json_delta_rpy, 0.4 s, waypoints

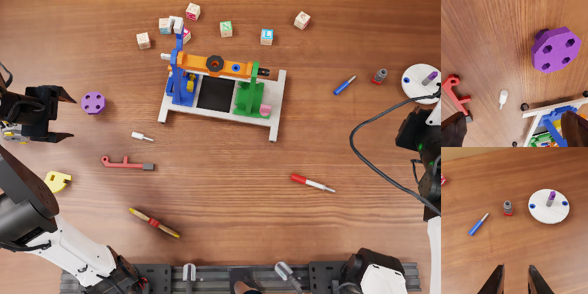R 298 -343 236, 75 -23 -62, -30 -95 -1, 18. L 350 378 117, 22 -38 -90, 95 -12 28, 73. Camera 37 35 886, 30 0 -95, -1 -100 -1

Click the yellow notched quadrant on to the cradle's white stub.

{"right": {"position": {"x": -0.2, "y": 0.0, "z": 0.0}, "grip": 0.18}, "left": {"position": {"x": -99.1, "y": 49.0, "z": -21.1}, "rotation": {"roll": 17.3, "pitch": 12.5, "yaw": 33.4}, "grip": 0.78}}
